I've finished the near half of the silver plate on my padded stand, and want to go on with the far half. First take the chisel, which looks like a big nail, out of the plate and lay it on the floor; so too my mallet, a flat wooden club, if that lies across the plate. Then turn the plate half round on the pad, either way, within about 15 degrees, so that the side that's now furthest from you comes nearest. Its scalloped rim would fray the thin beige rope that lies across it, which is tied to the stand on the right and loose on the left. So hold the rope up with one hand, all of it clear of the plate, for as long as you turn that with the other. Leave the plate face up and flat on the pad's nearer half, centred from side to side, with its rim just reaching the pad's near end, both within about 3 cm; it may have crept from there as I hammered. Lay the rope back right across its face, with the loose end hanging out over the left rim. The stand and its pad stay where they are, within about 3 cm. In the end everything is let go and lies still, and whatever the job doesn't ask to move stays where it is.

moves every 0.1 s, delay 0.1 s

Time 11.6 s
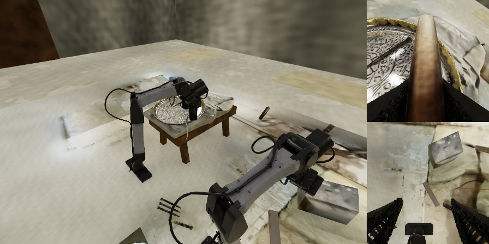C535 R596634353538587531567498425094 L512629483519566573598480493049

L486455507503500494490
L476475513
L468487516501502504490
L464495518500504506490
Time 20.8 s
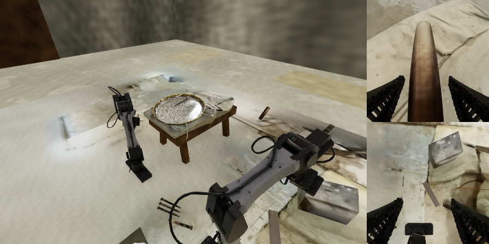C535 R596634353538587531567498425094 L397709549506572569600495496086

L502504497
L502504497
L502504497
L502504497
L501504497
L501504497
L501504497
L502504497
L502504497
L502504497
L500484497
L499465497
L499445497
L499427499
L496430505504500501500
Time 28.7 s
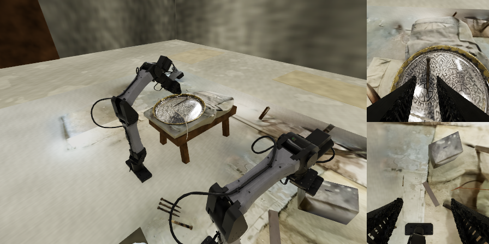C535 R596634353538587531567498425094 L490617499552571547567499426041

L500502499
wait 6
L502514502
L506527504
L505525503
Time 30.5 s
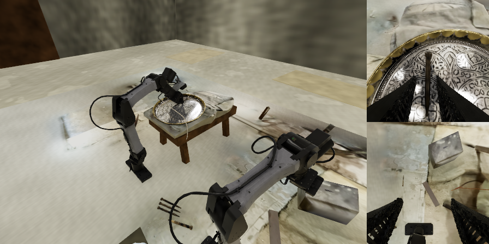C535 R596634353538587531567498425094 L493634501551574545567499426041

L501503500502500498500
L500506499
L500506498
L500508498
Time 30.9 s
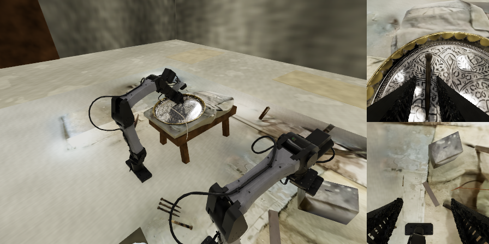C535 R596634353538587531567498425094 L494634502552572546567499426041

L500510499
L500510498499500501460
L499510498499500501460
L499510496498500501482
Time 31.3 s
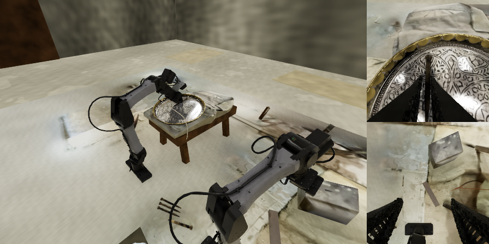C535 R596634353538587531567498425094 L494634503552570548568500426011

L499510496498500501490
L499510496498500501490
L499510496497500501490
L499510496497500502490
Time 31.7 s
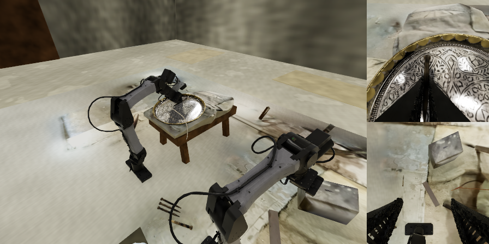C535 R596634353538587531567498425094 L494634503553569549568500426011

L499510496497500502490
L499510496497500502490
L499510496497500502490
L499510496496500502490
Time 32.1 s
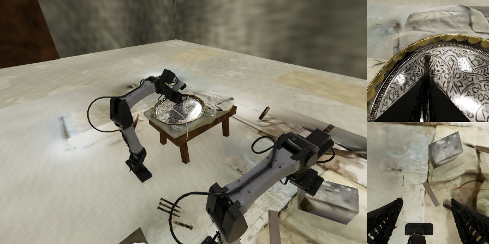C535 R596634353538587531567498425094 L494634503553569549568501426011

L499510496496500503490
L499510496496500503490
L499510496496500503490
L499510496496500503490
L499510496496500502490
L497494497496500502490
L495478497496501502490
L492462498497501502490
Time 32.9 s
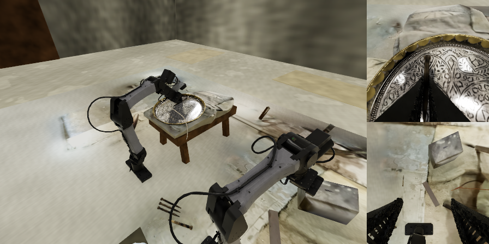C535 R596634353538587531567498425094 L494634503551571548568500427011

L490448499
L479450502502502500490
L467461507503502502490
L464476508503503504490
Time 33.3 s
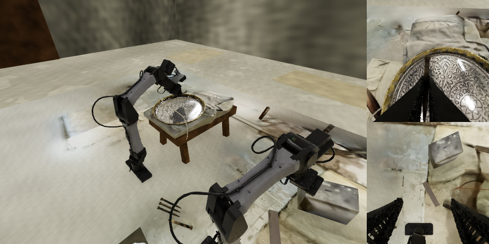C535 R596634353538587531567498425094 L491621504552571548568500427011

L463486509504505504490
L463490509505507503490
L459490512507507503490
L473488507507507502490
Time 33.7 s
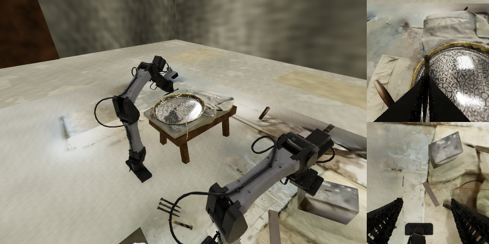C535 R596634353538587531567498425094 L478620509547573549570504428011

L475487506508508501490
L472487508509509501490
L463487513510508502490
L472488509509507501490
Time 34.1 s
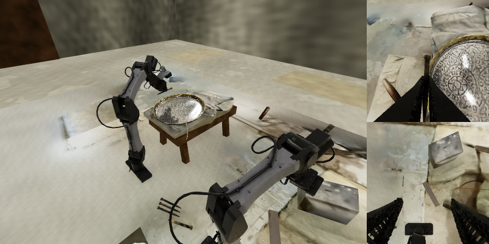C535 R596634353538587531567498425094 L465619514545572552569509428011

L476489508509509502490
L474489510509509502490
L464490515509508502490
L474489511508507502490
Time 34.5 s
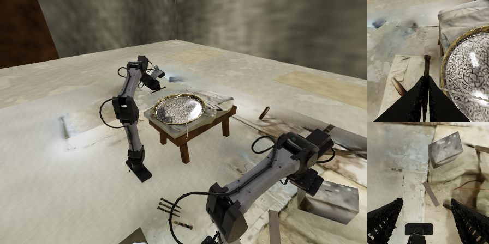C535 R596634353538587531567498425094 L455620518544572554567513427011

L476488510509508502490
L474488509510509502490
L466489513511508502490
L473489510509507501490
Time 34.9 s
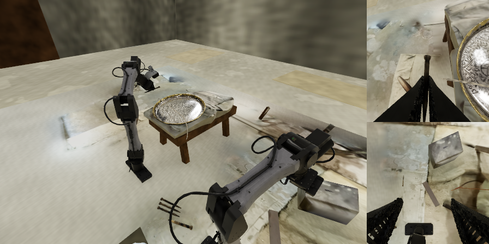C535 R596634353538587531567498425094 L444622522543571555565518426011

L479496509508508501490
L479502509508509501490
L472508511508508501490
L474521513505507501490
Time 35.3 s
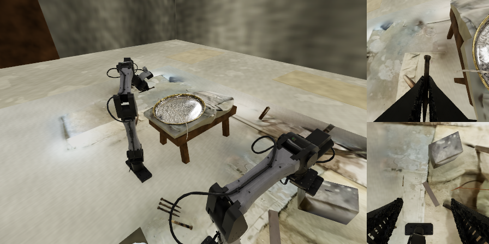C535 R596634353538587531567498425094 L437624524544571556562521425011

L481528515505508500490
L485530515505508500490
L488529515506507500490
L491529515506505500490
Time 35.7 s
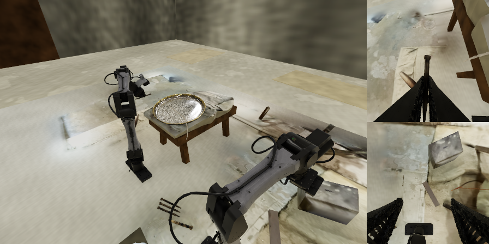C535 R596634353538587531567498425094 L431639526546574550560516421011

L494530513505505499490
L495515512507504499490
L494514513507504499490
L494518513506503499490
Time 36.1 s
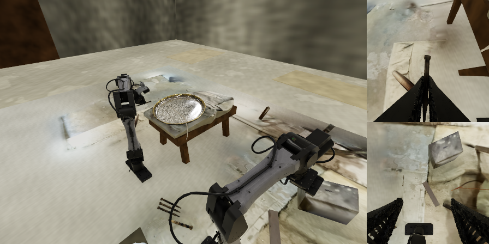C535 R596634353538587531567498425094 L430651527547575546558513420011

L495530512503503498490
L495521511504503498490
L494521512504503499490
L493522513505503499490
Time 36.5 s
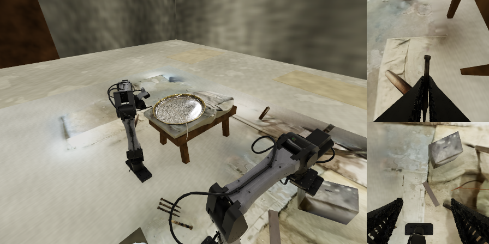C535 R596634353538587531567498425094 L430661527548577542557509419011

L493530512503503499490
L493522511503503499490
L493523511503502499490
L492524512504502499490
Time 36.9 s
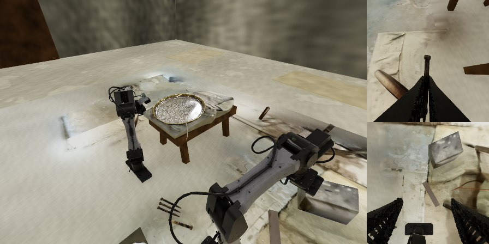C535 R596634353538587531567498425094 L430672528549578539556506417011

L492533511502502499490
L492525511502502499490
L492525511503502499490
L491526512503502499490
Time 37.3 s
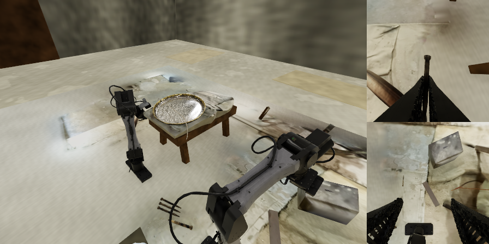C535 R596634353538587531567498425094 L429683528550579535555502417011

L491535511502502499490
L492526509
L492525509502502499490
L491521511503502500490
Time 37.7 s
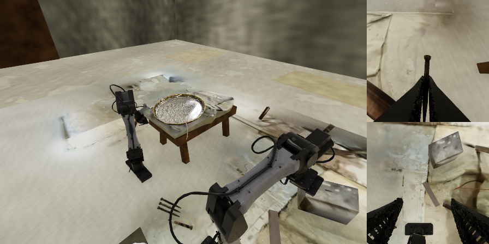C535 R596634353538587531567498425094 L429694529551580531555498416011

L491524511502502500490
L492522508
L492518507503501500490
L492514507504501500490
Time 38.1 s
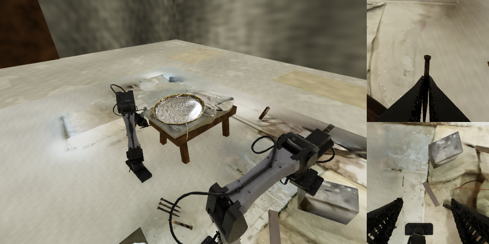C535 R596634353538587531567498425094 L428702530552581529554496416011

L493512507504501500490
L493508506504501500490
L493506506504501500490
L493506506504501500490
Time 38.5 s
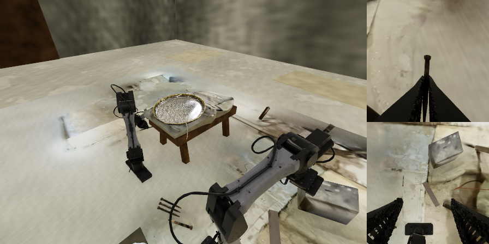C535 R596634353538587531567498425094 L428706530552580530554496416011

L493508506503501500490
L493509504
L493509504
L493506504503501499490
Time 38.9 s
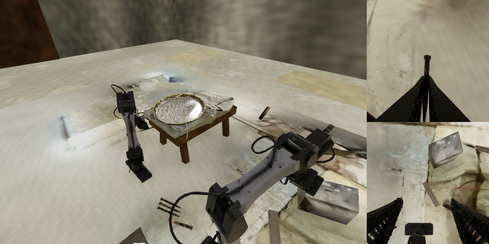C535 R596634353538587531567498425094 L428708530551581529554497416011

L493503505503501499524
L493501505503501499524
L494500504503501499519
L494499504503501499500
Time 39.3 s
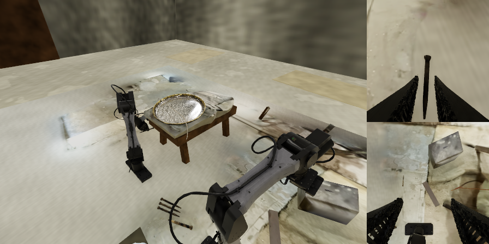C535 R596634353538587531567498425094 L428709530551581530554497416034

L494499504503501499500
L495499504
L498498504
L501497504
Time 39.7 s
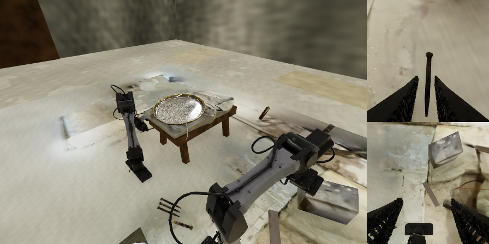C535 R596634353538587531567498425094 L426710530552580530553498415034

L501497504
L500497504
L500497503
L500497503
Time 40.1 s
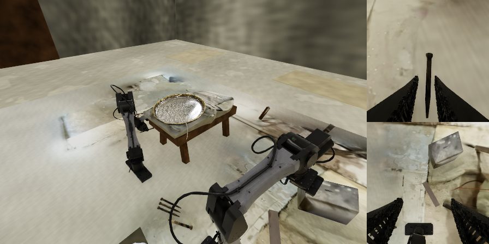C535 R596634353538587531567498425094 L427710531552580531553498415034

L500497502
L500498501
hold
hold
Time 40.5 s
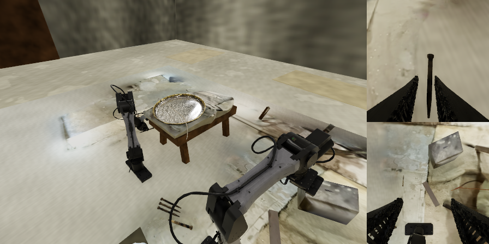C535 R596634353538587531567498425094 L427710531552579531553499415034

hold
L500481500
L500463500
L502445496503499498500
L506433488504498496500
L511426477509497492500
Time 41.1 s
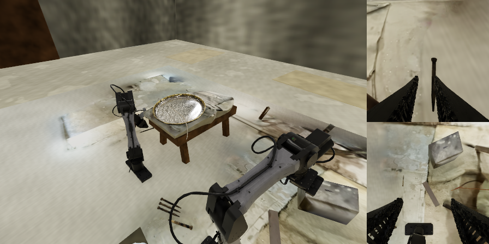C535 R596634353538587531567498425094 L426699533552578535553502415034

L514427471512496488500
L517433465512495484507
L520439462512495482507
L522440465513496481507
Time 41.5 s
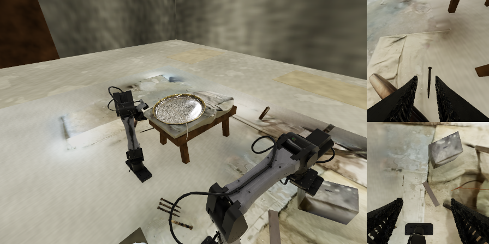C535 R596634353538587531567498425094 L428679527557567548556511418038

L522439467515497481500
L523438472516501481500
L523440475516505480500
L524450479512511481500
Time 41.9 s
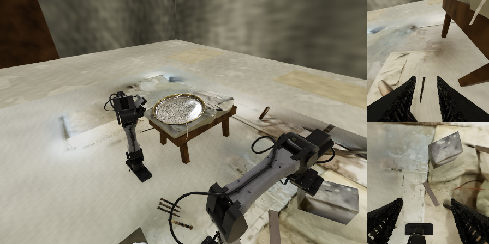C535 R596634353538587531567498425094 L434661518566548558559514421043

L524460480509516482500
L523469482506519484500
L522471484505521486500
L520479484502519487500
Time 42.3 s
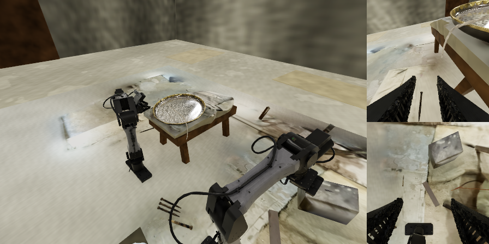C535 R596634353538587531567498425094 L440647515581529550547517414043

L521484482500518488500
L517489481499513491500
L514492483498508493500
L512495484497505495500
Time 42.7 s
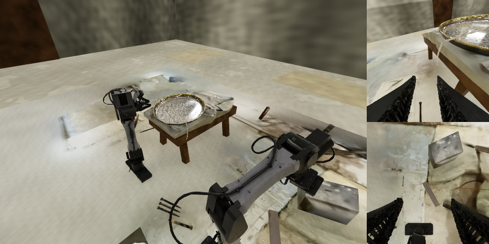C535 R596634353538587531567498425094 L442644514589522540537517409043

L510496488496503496500
L509497490496502496500
L508497492496502497500
L507497493496501497500
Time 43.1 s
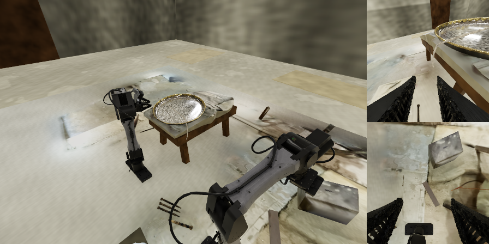C535 R596634353538587531567498425094 L443644513590520538536516408043

L505498494497501498500
L502499496
L501499497
hold
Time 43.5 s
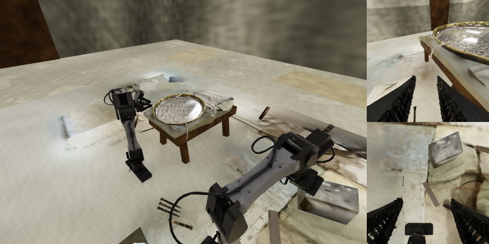C535 R596634353538587531567498425094 L444643511591520537535513407043

hold
hold
hold
L506500503
L513500506
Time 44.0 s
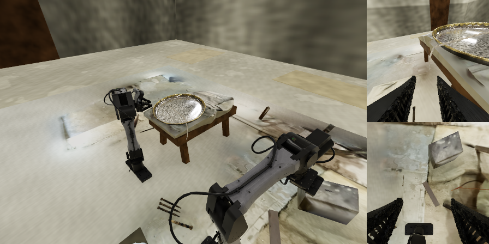C535 R596634353538587531567498425094 L444643511591520537535512407043

L519500509
L518499512
L510498515503497501500
L506500517502497502505
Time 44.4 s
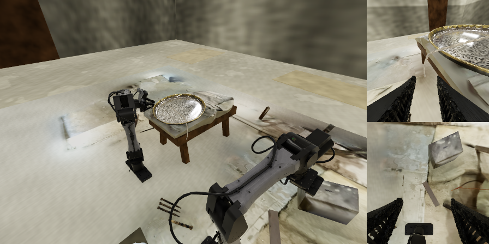C535 R596634353538587531567498425094 L452643511592519534533510406043

L504501517503496502505
L505501515503497503500
L505502513503497503500
L505500513504497504500
